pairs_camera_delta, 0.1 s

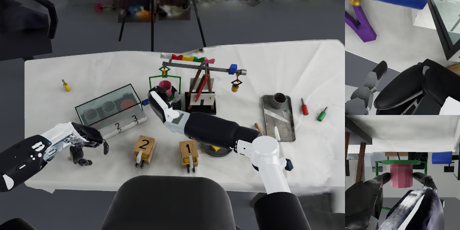R -25 -80 967, 1 -66 75, -100 -1 1, 39, tips 20 -7 149, 13 55 147, 0 30 93, -13 21 91, -33 33 93. L -226 129 906, 32 75 58, 77 -56 30, 43, tips 19 5 149, 29 68 138, 28 31 78, 40 30 74, 52 32 72. Camera 895, 0 -48 -88

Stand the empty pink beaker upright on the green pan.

R: position x=+0 y=+1 z=+2 rotation rx=-0.2 ry=+0.0 rz=+0.0 grip=-24 thumb thumb_x=+0 thumb_y=-1 thumb_z=+0 index index_x=+0 index_y=+0 index_z=+0 | L: position x=+0 y=+0 z=+0 rotation rx=+0.1 ry=+0.0 rz=+0.0 grip=+7 thumb thumb_x=+0 thumb_y=+0 thumb_z=+0 index index_x=+0 index_y=+0 index_z=+0
